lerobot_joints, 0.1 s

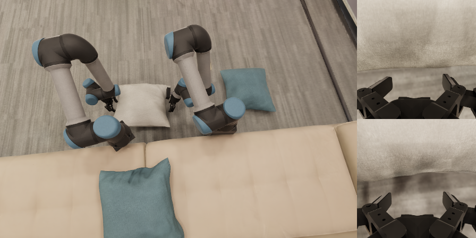R joints -245 -22 136 -198 -63 -63, 240 -4 166, -20 41 -89, 94 -17 -29, 85. L joints -114 -28 126 -166 -110 107, 312 413 151, -32 -38 -87, -95 16 28, 85. Camera -294 10 1534, 30 -5 -95, -15 -99 0
{"right_j1.pos": -244.8, "right_j2.pos": -22.0, "right_j3.pos": 135.7, "right_j4.pos": -198.2, "right_j5.pos": -63.5, "right_j6.pos": -62.5, "right_grip.pos": 100, "left_j1.pos": -113.9, "left_j2.pos": -27.7, "left_j3.pos": 126.3, "left_j4.pos": -165.8, "left_j5.pos": -109.9, "left_j6.pos": 107.0, "left_grip.pos": 100}

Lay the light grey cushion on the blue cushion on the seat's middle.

{"right_j1.pos": -243.2, "right_j2.pos": -27.7, "right_j3.pos": 138.4, "right_j4.pos": -196.9, "right_j5.pos": -66.1, "right_j6.pos": -58.9, "right_grip.pos": 100, "left_j1.pos": -114.3, "left_j2.pos": -28.7, "left_j3.pos": 125.0, "left_j4.pos": -162.6, "left_j5.pos": -112.2, "left_j6.pos": 109.9, "left_grip.pos": 100}
